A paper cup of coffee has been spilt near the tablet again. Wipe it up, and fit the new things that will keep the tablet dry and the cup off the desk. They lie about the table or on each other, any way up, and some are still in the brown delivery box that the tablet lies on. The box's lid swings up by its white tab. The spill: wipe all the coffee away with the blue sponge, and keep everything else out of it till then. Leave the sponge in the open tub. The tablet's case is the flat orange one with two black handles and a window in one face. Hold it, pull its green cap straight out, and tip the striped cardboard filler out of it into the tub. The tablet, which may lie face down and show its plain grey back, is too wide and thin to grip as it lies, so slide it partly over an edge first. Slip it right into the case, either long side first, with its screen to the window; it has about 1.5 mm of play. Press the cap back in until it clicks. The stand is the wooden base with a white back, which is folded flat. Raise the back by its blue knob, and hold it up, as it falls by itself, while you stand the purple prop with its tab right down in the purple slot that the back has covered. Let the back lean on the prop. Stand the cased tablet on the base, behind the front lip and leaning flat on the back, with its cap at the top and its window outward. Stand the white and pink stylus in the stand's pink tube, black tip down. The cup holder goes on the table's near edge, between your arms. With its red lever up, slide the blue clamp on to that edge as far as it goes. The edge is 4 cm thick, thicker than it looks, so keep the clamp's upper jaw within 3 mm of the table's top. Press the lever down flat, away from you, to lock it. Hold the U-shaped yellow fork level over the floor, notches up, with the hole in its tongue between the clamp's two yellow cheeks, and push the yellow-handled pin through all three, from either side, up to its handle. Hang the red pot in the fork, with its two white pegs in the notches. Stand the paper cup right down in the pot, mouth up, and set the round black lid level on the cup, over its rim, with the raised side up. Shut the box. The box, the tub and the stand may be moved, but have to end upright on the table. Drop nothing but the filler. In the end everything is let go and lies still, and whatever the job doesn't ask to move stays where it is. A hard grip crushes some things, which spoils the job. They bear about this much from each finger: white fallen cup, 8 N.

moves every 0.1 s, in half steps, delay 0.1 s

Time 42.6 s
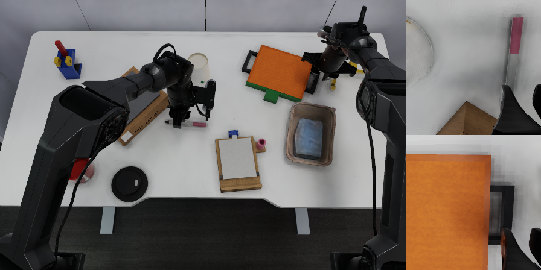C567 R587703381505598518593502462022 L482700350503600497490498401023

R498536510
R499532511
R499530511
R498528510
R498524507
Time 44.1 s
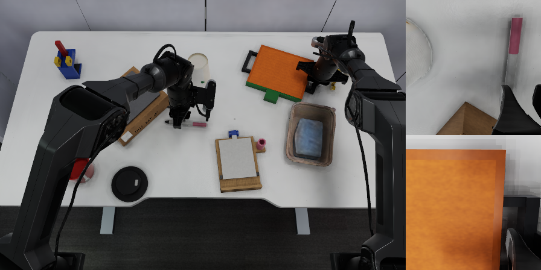C567 R587715382504598517593502462011 L482700350502600497490497401023

R497496503
R499496501
R499496501
R499496501
R499496501
R499496501
R499496501
R499496501
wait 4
R500496503
R497464500500502503490 L504464502508494500538
R495434494 L510430505514490501538
R468404491500506508490 L515392514523482498524
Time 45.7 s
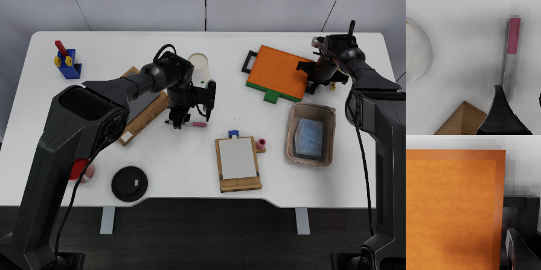C567 R587714381504599515593502462011 L482698349502600498491498400046

R444384494504512513490 L516368524529478496506
R418378496509518519490 L513360526532474493500
R404382492510522523490 L510360523532474493500
R402388486510524523490 L510362523532472490500
R402390483510524526490 L510364523532472488500
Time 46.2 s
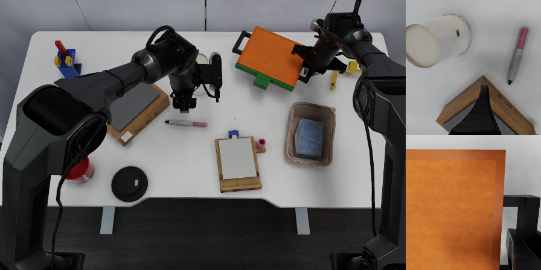C567 R574693379497599516589510455011 L486672353504598518506518402061

R405388483510524526490 L513358526535472482500
R403388485511522528490 L515356529535472479500
R404386486513522529490 L515352529537472478500
R403386485513522529490 L517350531537472475500
R403386485512520532490 L514350528537472472500
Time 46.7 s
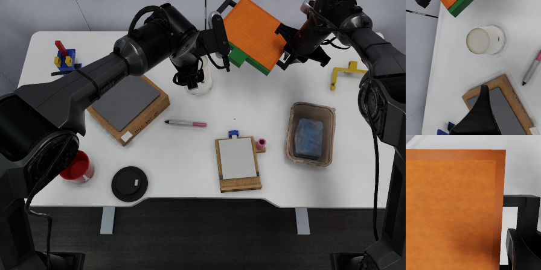C567 R554673375485596523579526444011 L489646357509591541527537411061

R405386483512520532490 L513352526536472471500
R404384486511518533490 L511358525534472469500
R404382486512518535490 L513360523533474468500
R415388493512516532490 L510378520530478470500
R428394500515514529490 L508394517524482473500
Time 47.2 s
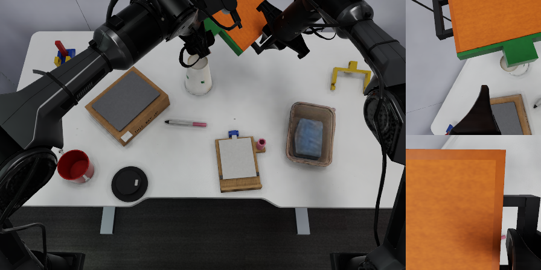C567 R534653371470590531565543437011 L493620361515577562550548428061

R457428506512510519490 L504436513515488484500
R482460510509506510490 L501468510508494491500
R502480514508504503490 L498490507504498496500
R505486514508504503490 L497494505
R505484514508504503490 L497494505
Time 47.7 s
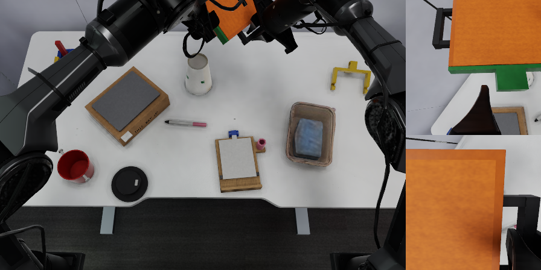C567 R527645370465587534559549436011 L494613363517572567557549434061

R505484514508504503490 L498492507
R505484514508504503490 L498488507
R505484514508504503490 L498488507504498496500
R505484514508504503490 L498488507504498496500
R505486512505502503490 L498488507
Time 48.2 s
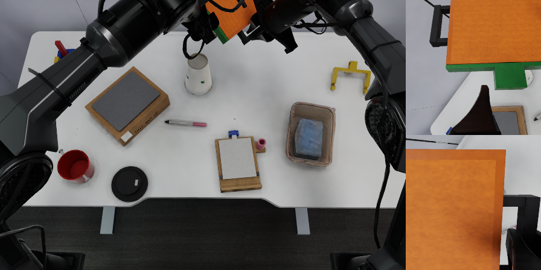C567 R527645371465587535558549436011 L494613363517572567557548434061

R504488507 L500488508
R500490503 L498488507
R497490503 L500488506
R497490503 L500488506
R497490503 L500488506
R497490503 L500488506
R496490501 L500488506
R497492503 L500490506
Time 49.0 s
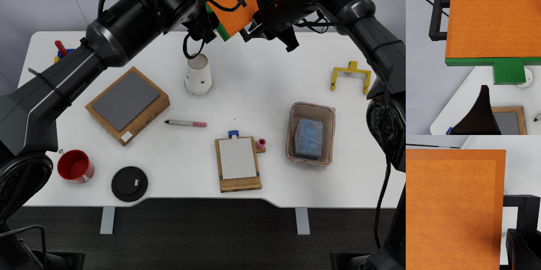C567 R528644372465586536557551436011 L494613363517572568558548434061

R499494501 L498492504
R499494501 L498492504
R499494501 L497494503
R499494501 L497494503
R499494501 L497494503
R499494501 L497494503
R500496500 L497494503
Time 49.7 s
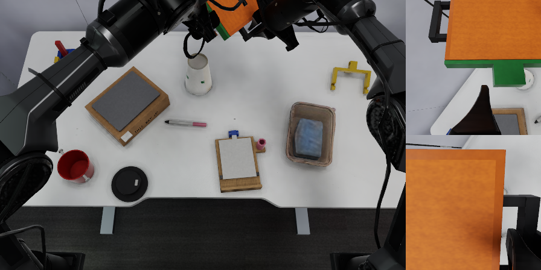C567 R528644372464586537557551436011 L494613363517571568558549435061

L497494503
L499494501
L499496501
L499496501
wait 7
L503512516
L507524529500502497500
L507526526
L507538526
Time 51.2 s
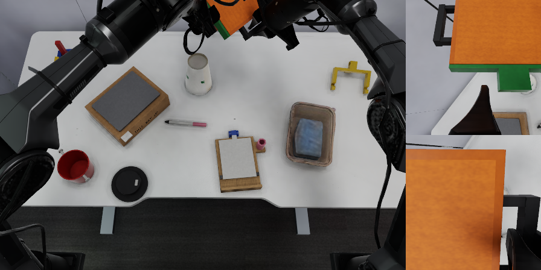C567 R528643372464586537557552436011 L494612366518569570559549436061

L510540523
L510538520
L510536518
L508532515
L509528513
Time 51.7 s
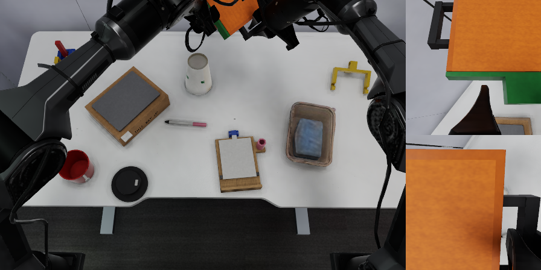C567 R528643372464586537557552436011 L495617371518569570559549436061

L508528512
L507528510
L505522503494502503500
L504516496496502504500
L502514493496502504460
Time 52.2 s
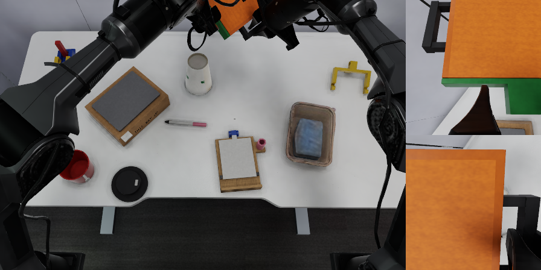C567 R528643372464586537557552436011 L496619373519569570559549436061

L499516493494500503460
L497516494494500503460
L496514498496500504461
L495514497496500504461
L495514497496500504461
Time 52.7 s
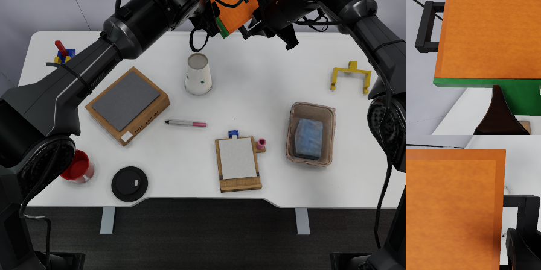C567 R527643373463585537556552436011 L497619372519570569558549435039

L496514498
L496514498
L495514497
L496514498
L496514498
L496514498
L496514498
L496514498
L496512498
L496512498
L496512501
L496510501
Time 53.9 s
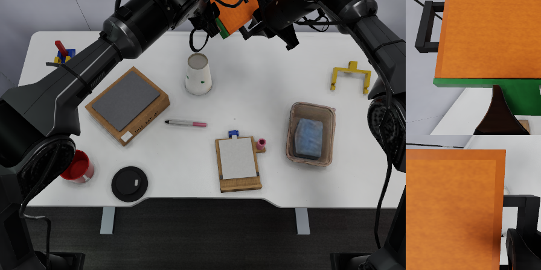C567 R528643372464586537557552436011 L497620372519570568558548434039

L496510501
L496510501
L496510501
L496510501
L496510501
L496510501
L496508501
L496506501
L496506501
L497506500
L497506500
L497506500
L497506500
L497506500
L497506500
L497506500
L497504500
L489500494500500500490
L482496489503498500490
L471494480
R500496503 L466492474
R507496505 L461488468
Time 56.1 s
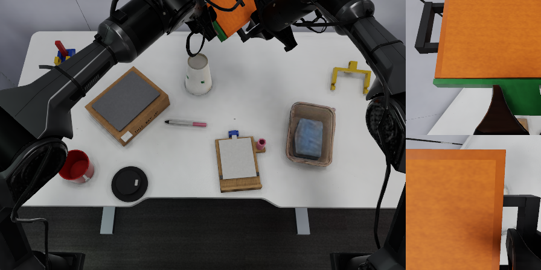C567 R526644371463586535559551437011 L495620370520570569559547435039

R514496509503506500490 L459486467
R520496514503508500490 L462484467
R527494518504510502490 L465484470
R535494525504512502490 L469482471
R541494528506514500490 L470482473500500506490
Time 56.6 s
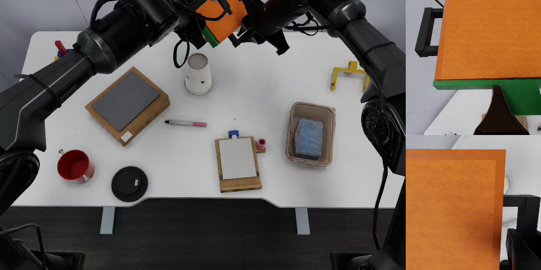C567 R521644368461586532561550439011 L490620366521569569560547436039

R545494529506516500490 L470484473498500507490
R548496532506516500490 L470484473500500508490
R552498534506518500490 L473486476500500508490
R551498533503520500490 L483492481498500507490
R548500527499524501490 L487494485497498505490
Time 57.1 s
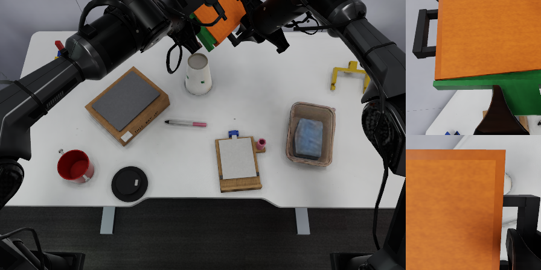C567 R521643369460585533564552444011 L488619363521569569558548434039

R544500522499524501490 L488494487496498504490
R530500519500518503490 L489492491
R509500510500510503490 L504482496503498495490
R498500504500506503490 L514478495503500492490
R496500501498506504490 L514478495505500490490
